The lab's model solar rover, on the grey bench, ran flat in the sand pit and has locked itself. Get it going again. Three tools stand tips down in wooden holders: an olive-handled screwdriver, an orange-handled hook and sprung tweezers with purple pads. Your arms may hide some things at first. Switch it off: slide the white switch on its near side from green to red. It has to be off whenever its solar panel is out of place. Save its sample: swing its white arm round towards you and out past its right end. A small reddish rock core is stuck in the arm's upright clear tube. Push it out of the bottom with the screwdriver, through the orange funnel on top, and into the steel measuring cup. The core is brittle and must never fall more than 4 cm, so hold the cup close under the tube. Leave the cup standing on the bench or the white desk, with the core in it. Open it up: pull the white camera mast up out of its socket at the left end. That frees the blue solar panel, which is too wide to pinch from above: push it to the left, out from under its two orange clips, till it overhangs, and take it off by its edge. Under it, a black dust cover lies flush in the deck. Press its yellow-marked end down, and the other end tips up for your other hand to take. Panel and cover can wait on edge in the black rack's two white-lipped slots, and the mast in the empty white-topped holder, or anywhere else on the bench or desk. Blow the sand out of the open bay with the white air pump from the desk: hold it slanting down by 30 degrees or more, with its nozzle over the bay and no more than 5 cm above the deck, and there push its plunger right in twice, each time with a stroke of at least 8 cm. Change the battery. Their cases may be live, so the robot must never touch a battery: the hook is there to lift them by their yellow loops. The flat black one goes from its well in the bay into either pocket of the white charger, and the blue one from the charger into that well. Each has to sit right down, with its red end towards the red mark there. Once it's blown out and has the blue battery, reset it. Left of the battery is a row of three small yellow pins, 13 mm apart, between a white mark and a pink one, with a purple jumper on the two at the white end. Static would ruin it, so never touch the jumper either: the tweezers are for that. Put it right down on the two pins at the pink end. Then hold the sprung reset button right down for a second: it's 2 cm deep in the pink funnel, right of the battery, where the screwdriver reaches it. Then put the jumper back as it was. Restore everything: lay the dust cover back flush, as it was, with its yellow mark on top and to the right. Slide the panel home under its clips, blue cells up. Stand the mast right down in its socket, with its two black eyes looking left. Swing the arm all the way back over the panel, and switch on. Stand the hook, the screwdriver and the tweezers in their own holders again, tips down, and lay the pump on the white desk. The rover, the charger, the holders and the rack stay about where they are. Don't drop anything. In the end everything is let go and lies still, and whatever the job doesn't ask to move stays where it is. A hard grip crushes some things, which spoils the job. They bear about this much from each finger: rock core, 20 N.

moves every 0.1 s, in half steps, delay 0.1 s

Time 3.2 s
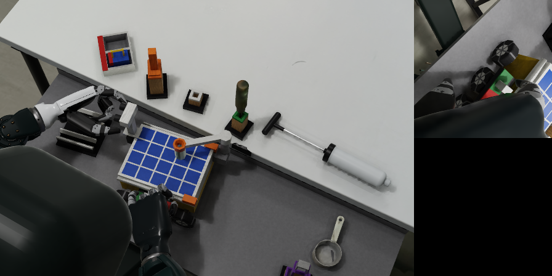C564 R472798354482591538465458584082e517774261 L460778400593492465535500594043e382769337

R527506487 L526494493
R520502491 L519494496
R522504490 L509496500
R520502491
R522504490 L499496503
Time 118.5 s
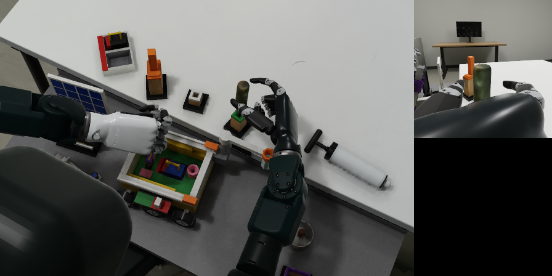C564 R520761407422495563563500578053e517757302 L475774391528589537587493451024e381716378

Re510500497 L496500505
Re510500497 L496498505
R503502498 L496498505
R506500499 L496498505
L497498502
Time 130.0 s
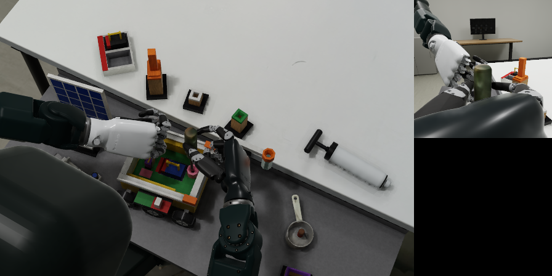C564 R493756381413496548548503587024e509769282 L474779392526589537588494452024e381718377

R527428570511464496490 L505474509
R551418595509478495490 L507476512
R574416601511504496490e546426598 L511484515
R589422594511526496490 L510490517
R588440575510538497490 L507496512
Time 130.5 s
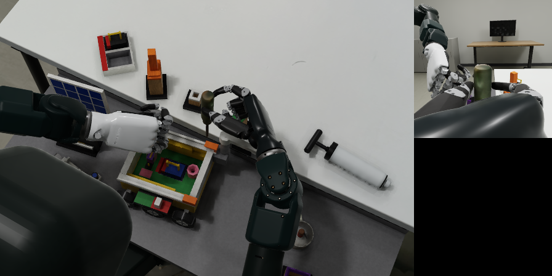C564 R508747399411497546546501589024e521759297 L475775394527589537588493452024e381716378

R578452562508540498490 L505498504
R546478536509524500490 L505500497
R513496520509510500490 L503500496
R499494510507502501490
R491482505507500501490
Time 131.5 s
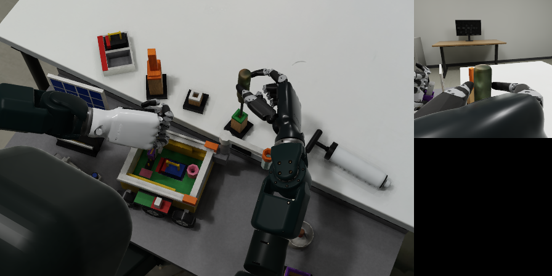C564 R520748407423497563563500577024e521756301 L476775395527589538588493452024e382716378

R495484503
R497492502
hold
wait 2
R502506499498500501490 L494504501
R503510496497500504490 L488510502
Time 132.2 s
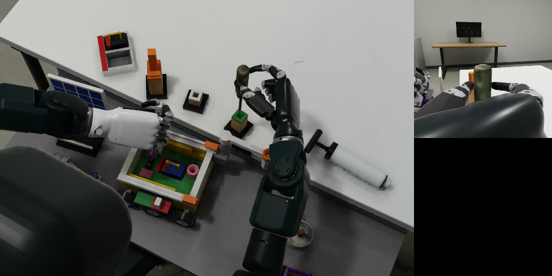C564 R520747408423496563563499577024e520756302 L476775394528589537587492452024e382716378

R503518498 L489510504
R503522498 L491506505
R501526497 L496510505
R501528497 L498516501
R499534498 L498520501
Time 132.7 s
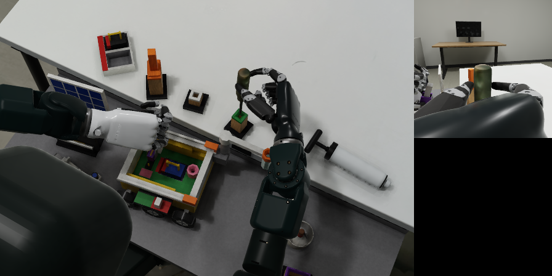C564 R520751408422496563563500578024e520756301 L475777395528589537587493452024e381717378

R499538498 L499520498
R499538498 L498516501
R499528498 L499512498
R499522498 L500506500
R499518498 L500504500
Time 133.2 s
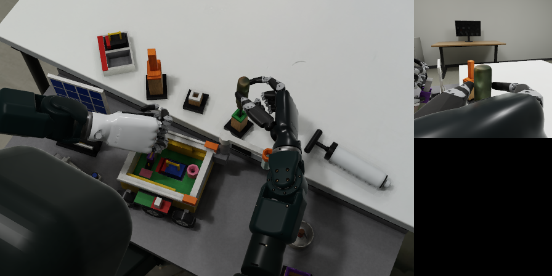C564 R520758407423496564564500577024e520757300 L475779395528589537588493452024e382719377

R499518498
R499518498 L500504500
R497518499
R496518497
R496512497
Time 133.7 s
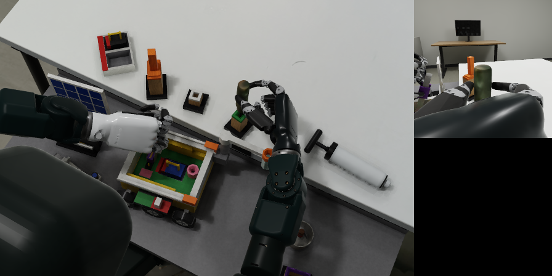C564 R520761407423496564564500577024e519757300 L475779395528588537588493452024e382719377

R497506499
R497504499
R497502499
hold
R499504498
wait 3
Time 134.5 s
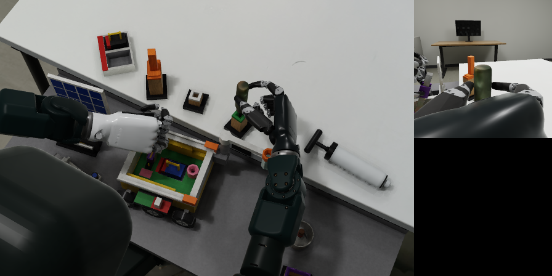C564 R520761407423496563563500577024e519757300 L475779395528588538588492452024e382719377

R499500498499500498533 L499500498500500500514
R500498500499500498533 L499500498500500500514
R500500500500498500520 L496496500501500502505
R502502499498500501505 L495488507
R518500488 L497488506
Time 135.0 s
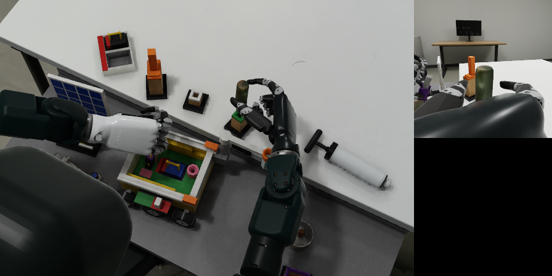C564 R520761407423496563563500577045e520758299 L475781394527589537587493452027e382719377

R536502473 L497488506
R545504466 L498490505
R553508464 L499492507
R563508453497500495500 L498492508
R577506445497500490500 L499492507
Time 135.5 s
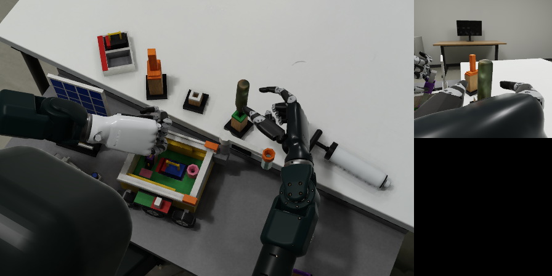C564 R528761400422497562562499578045e526759294 L475780394527589537587493452027e382719377

R599504431495502487500 L498494505
R609504421491504484500 L499496503
R615502415489504484500
R614502413487504484500
R613500412487508484500
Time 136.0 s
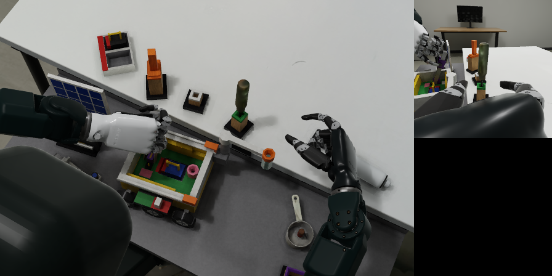C564 R551761383423510563563498578045e539758282 L475780395527589537587493452027e381718377

R612498410484508484500
R601500414482508485500
R595496420483508486500
R569496439488506491500
R553498455492506493500
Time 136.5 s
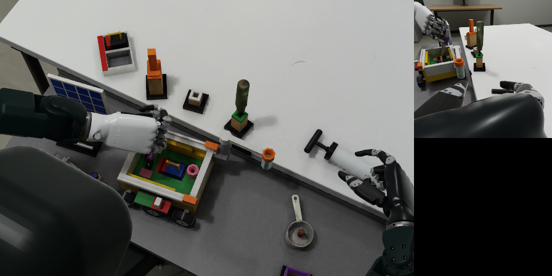C564 R574761364429527565567500574045e551754270 L475779395527589538587493452027e381718377

R525498475496502497500
R508500489
hold
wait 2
L501490502500500500494
L503480501500500500494
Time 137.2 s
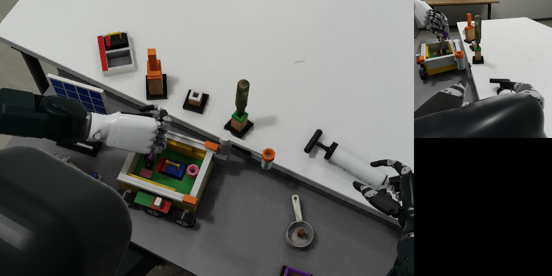C564 R577761362430528565568500573045e553752267 L474779395527589537587494452027e381717378

L504468503
L503462501
L505454502
L509448500
L549462493501498497500
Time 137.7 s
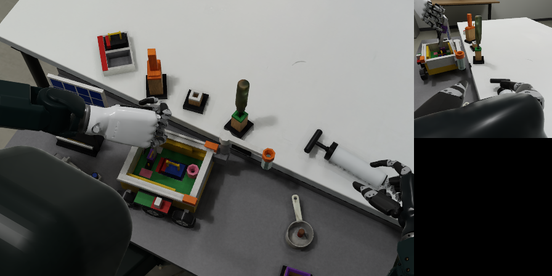C564 R577761361429528565568500573046e553752267 L475770395527589537588494452027e383715379

L584480485503498496500
L610490459492496490500
L616490445481492486500
L610494430474492482500
L602498420470492480500
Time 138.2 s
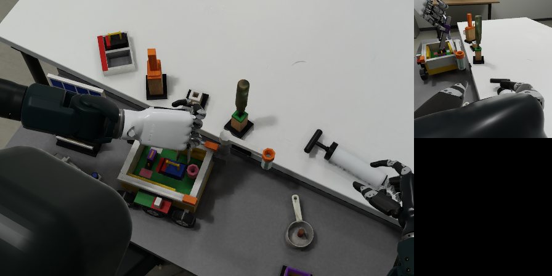C564 R577761361429528565568500573046e553752267 L497766387530590531590483460027e398719380

L595506412479496482500
L589516409487500489500e579572474
L586520404502506495500e587566467
L584522400512510498500
L584524396521512500500
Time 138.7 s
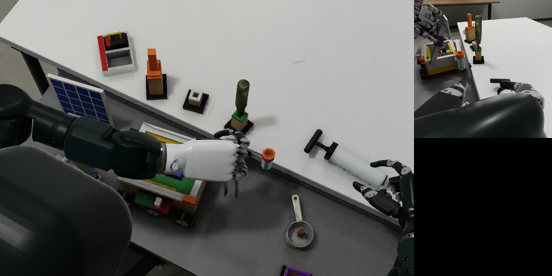C564 R577761361429528565568500573046e553752267 L520769365538587530588476460027e421733374

L581524395526512502500
L579520392528510501500e605544437
L578516390530508500500e605546425
L573522381528504501500
L568524380528500501500
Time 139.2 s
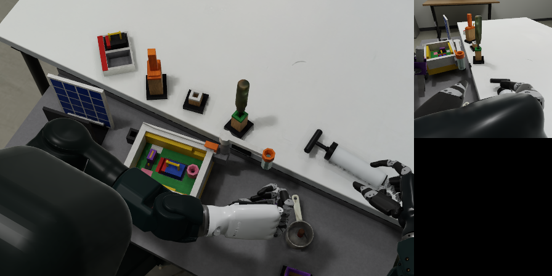C564 R577761361429528565568500573046e553752267 L538773343538575554587489453027e445742358

L563520378526498502500
L558516378526494502500
L541520409518496499500e556530400
L525530434507500501500e524532427
L506530474
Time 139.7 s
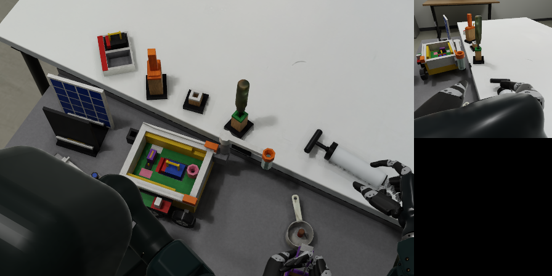C564 R577761361429528565568500573046e553752267 L548776324536565567589497455027e461747340

L501516490
L502504495
L502500492
L502500492
L502500492
L502500495
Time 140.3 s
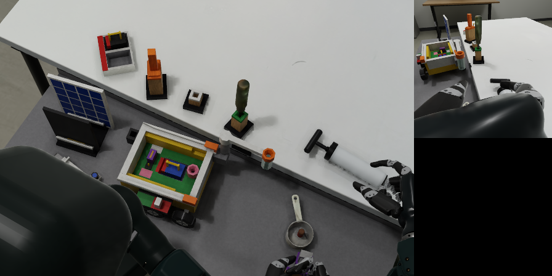C564 R577761361429528565568500573046e553752267 L548779324535566567590498456027e461749337

hold
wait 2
L502506499504500500500
L502510499509498500500
L500516496
L500518496
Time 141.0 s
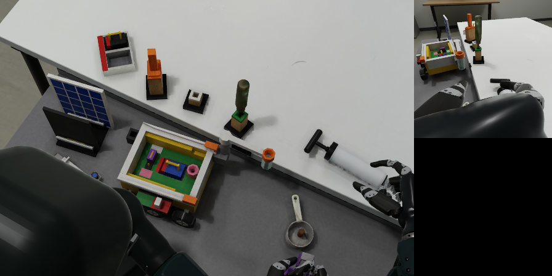C564 R577761361429528565568500573046e553752267 L548780323535563570590500456027e461749335

L500520500
L500520500
L499522498
L499524498
L499522498e487522484
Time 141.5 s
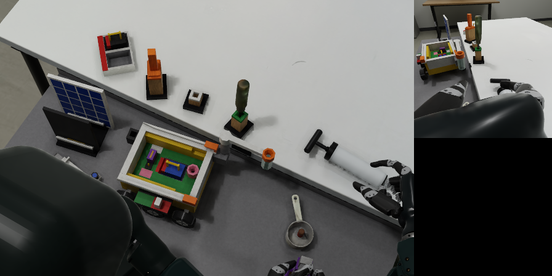C564 R577761361429528565568500573046e553752267 L548785323534563570590500456027e460752333

L500514500e486520487
L496518500
L498516501
L498516501
L500514500
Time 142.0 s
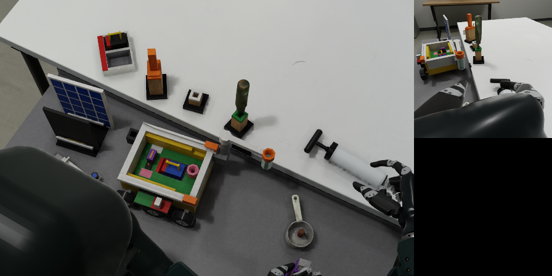C564 R577761361429528565568500573046e553752267 L548789323534563570590500456027e459755331

L500512500
L500506500
Le493508495
Le493508495
L497504499
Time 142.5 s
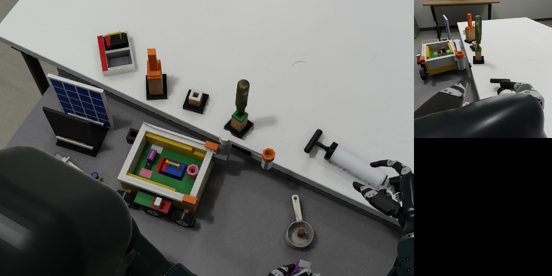C564 R577761361429528565568500573046e553752267 L549790323535563570590499456027e458756330

hold
hold
L498500501498500501525
L499500503498500501525
L499500503500500500512
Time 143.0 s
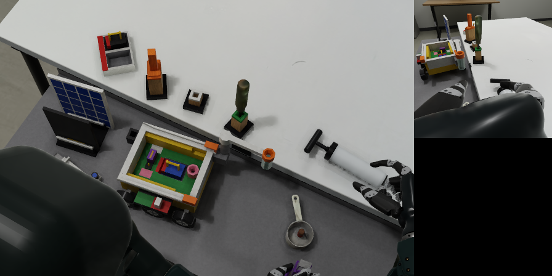C564 R577761361429528565568500573046e553752267 L549790323535563570590499456041e458756329

hold
L492486486
L485472469
L479472471501510502500
L476480477503518505500
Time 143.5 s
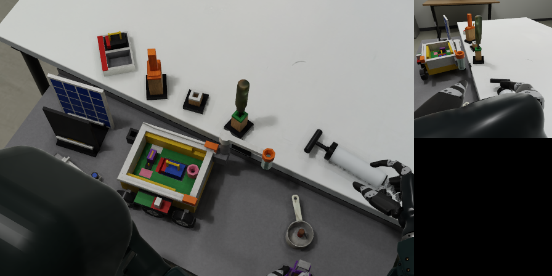C564 R577761361429528565568500573046e553752267 L547786317537564568588499453042e456755333

L466494501509536511500
L459504513511552516500
L443504537514560524500
L432498551514560529500
L416486572506554536500
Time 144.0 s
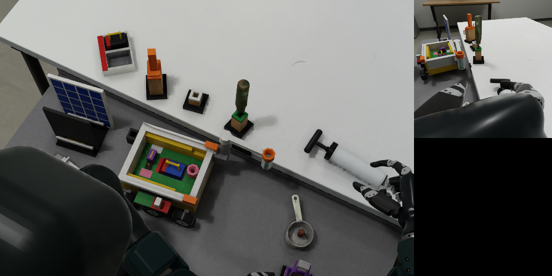C564 R577761361429528565568500573046e553752267 L532788318551572547552517416042e447741356

L404480586499548544500
L398470600490530544500e450342608
L397466608485512543500e448348584
L402462607476494539500
L399464607469478538500
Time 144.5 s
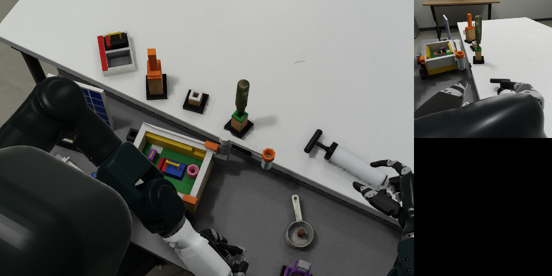C564 R577761361429528565568500573046e553752267 L505784336524595520529513405042e432715377

L402470603463462532500
L406472598460452527500e402440529
L413476590461446520500e402448521
L417478590466444517500
L419482580466440512500
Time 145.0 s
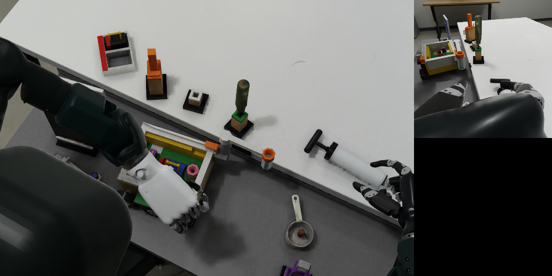C564 R577761361429528565568500573046e553752267 L483777355502599486566489426042e409702383

L417488574465438511500
L418492566464436506500e399478492
L421490564468434504500e405474486
L421492564472434504500
L424490561472434499500
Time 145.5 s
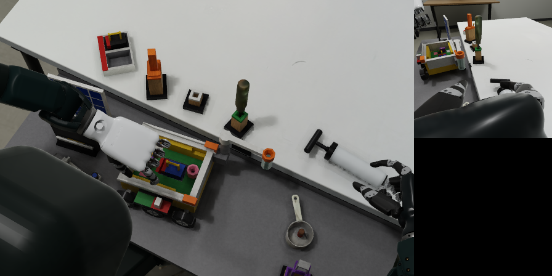C564 R577761361429528565568500574046e553752267 L465773370514590460595476479042e385698381

L423494559472432499500
L422496557475430500500
L424496556477430499500
L425494555478432498500
L425498558482430501500
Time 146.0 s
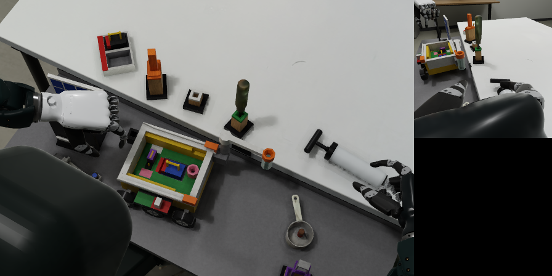C564 R577761361429528565568500574046e553752267 L448772385543580458587477544042e366696373

L423500559483430503500
L421504555484430504500
L420506558488430507500
L424508556490436510500
L430508555491442512500
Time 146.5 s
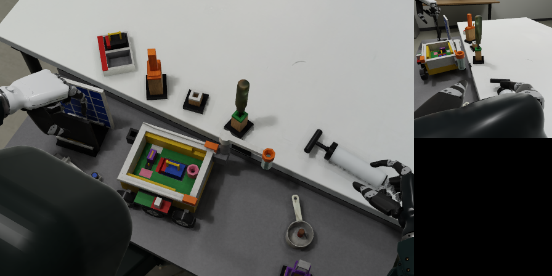C564 R577761361429528565568500574046e553752267 L431773399558578477550488586043e357694367

L450508542496458509500
L465508528499472507500
L482506512498486505500
L495500503e507492505
L501496502
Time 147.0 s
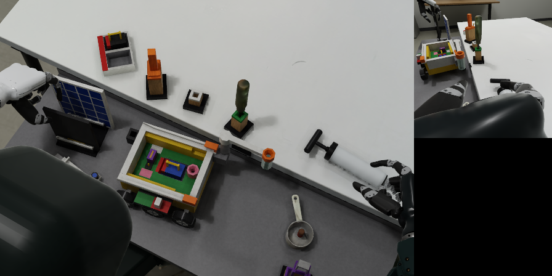C564 R577761361429528565568500574046e553752267 L422775405558581489529493596043e356693366

L504496503
hold
hold
hold
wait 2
L505510497500500500483
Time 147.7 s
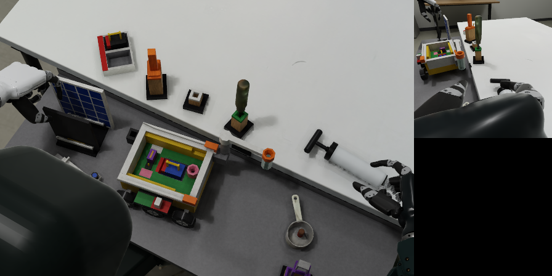C564 R577761361429528565568500574046e553752267 L423774406558581489529492595043e357693367

L512520493500500500483
L510516492500500500493
L510514494
L511512499
L511514496
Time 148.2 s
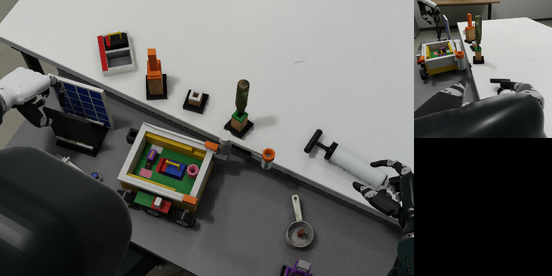C564 R577761361429528565568500574046e553752267 L425778404558581489528492596031e360694370

L508510498
L506510499e525490516
L507510501e529488518
L513508499
L514506501
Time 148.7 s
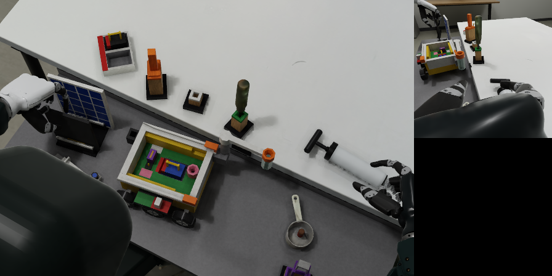C564 R577761361429528565568500574046e553752267 L427781403558581489529492596031e365694373

L507504501
Le510494506
Le509492504
L502498503
L504496503
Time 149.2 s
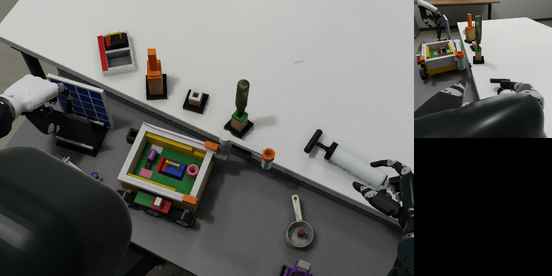C564 R577761361429528565568500574046e553752267 L428782403557581489529492596031e367693374

hold
hold
hold
L501498502499500498471
L501500502499500498471
hold
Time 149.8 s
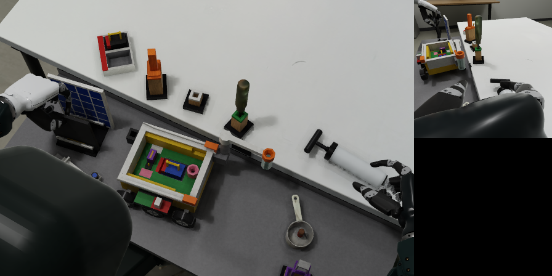C564 R577761361429528565568500574046e553752267 L428782403558581489529492595005e368693374

Le510490506
Le510490506
hold
hold
hold
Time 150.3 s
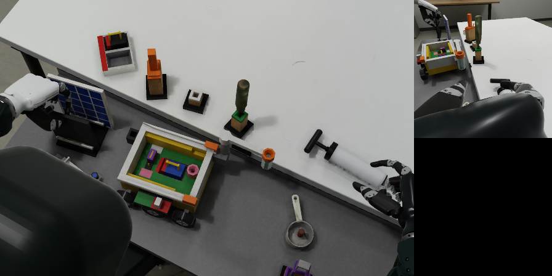C564 R577761361429528565568500574046e553752267 L428782403558580489529493595005e368691374

L497480499
L496458497
L500442500
L501438502e493444488
L508444502496490489499e496454489
L518448504490480478499
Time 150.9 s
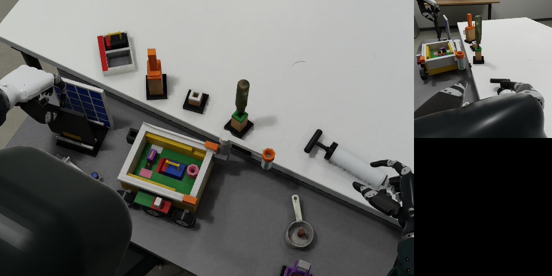C564 R577761361429528565568500574046e553752267 L428771403561578489523495597005e365685372

L524454502482468464499
L529458502476460454499
L530464500474458453499
L529468495470456455499
L541474491465458458499e505506504
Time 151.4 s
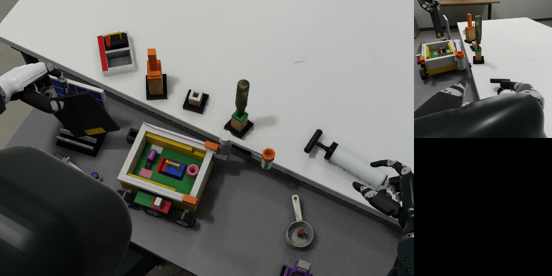C564 R577761361429528565568500574046e553752267 L434762404586551502490514598005e364684370

L550476486463458459499
L560484480459460463499
L569492471455462465499
L577510462452462472499
L584524453448462476499
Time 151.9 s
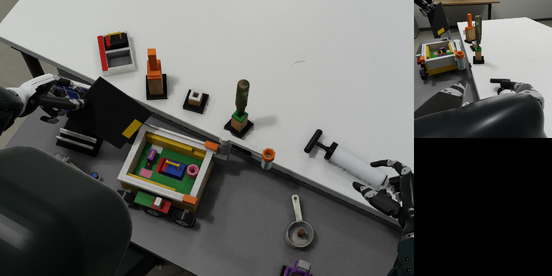C564 R577761361429528565568500574046e553752267 L449761399592526528462562569005e372689375

L594538438443468484499
L597544432441472489499
L589538434448482493499e572548526
L574530443456486495499e557544516
L541534463473492497499
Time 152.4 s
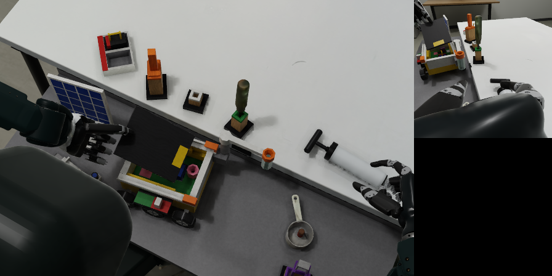C564 R577761361429528565568500574046e553752267 L468770385588534534457587525005e386697381

L519536485490498499499
L505526493
L501510497
L503502496
hold
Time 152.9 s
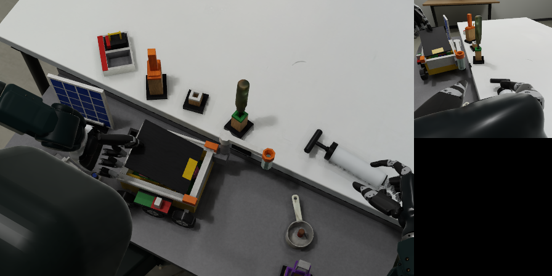C564 R577761361429528565568500574046e553752267 L469774384587535534457588521005e389701382

hold
hold
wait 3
R471506505498492492460 L498500508499500494499
R440510508496482484460 L495504516500500488499
R399516513494468473476 L492520514502498495499
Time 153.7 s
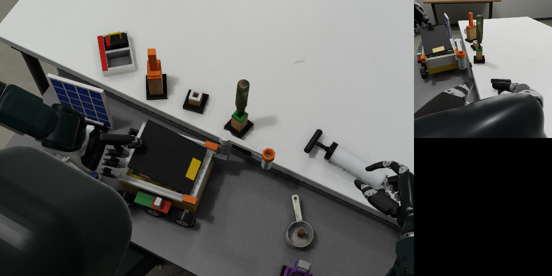C564 R573761362428533562565497576009e553753267 L471774384590530533462590522005e389702382

R371520515493458467493 L493530504
R354520517495456466500 L493522488
R352516518497456465500 L490512478
R350516515497460465500 L493520488489500504499e494516497
R349518513495464466500 L502528499480500509499e507512501
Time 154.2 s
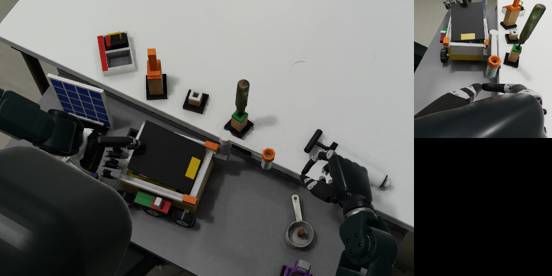C564 R541766365426559533532487594000e548756271 L470778384590530533462590521005e388705382

R349522516495468462500 L504530507482500508499
R348526518493468458500 L507526508490502506499
R353534525492466449500 L503514505493500504499
R363538530492462440500 L500506500
R381542530493462442500
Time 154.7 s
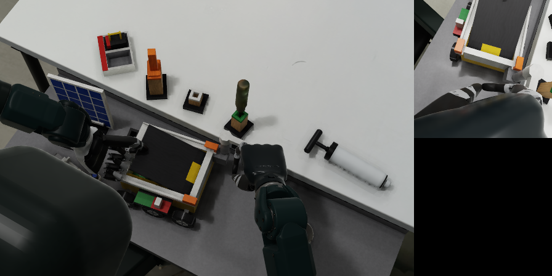C564 R509777369454588510501489599000e540757283 L470782385588537530458590512005e390707382

R399542529494464444500
R428538519494474456500
R444532515494482469500
R469516510496490484500
R486504503497496495500
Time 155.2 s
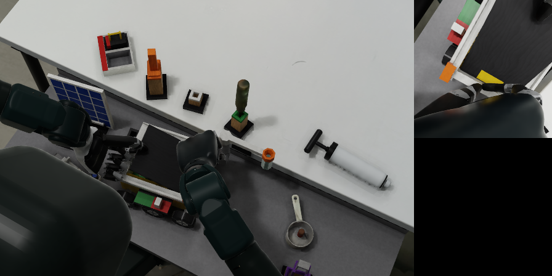C564 R493785373485599500479497598000e531754297 L470782385588537530458590512005e390707382

R497498502e491504500
R498498501
R497498502
R496502500
R497500499
